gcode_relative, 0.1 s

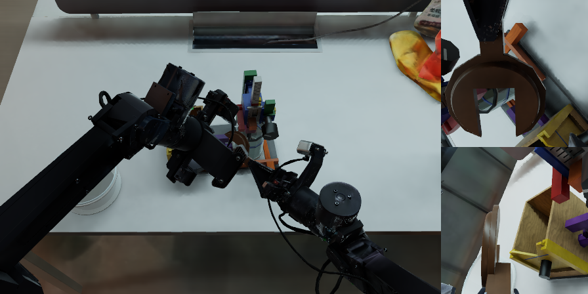R 347 -46 198, 68 72 -15, 33 -48 -82, 14. L 371 25 235, 34 -48 -81, -65 50 -57, 87. Camera -4 -5 852, 51 4 -86, 6 -100 0

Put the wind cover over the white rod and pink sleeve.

T1 G91 G1 X0.0 Y0.0 Z0.0 A0.0 B0.1 C0.0 S0.0
T2 G91 G1 X0.5 Y0.7 Z-0.3
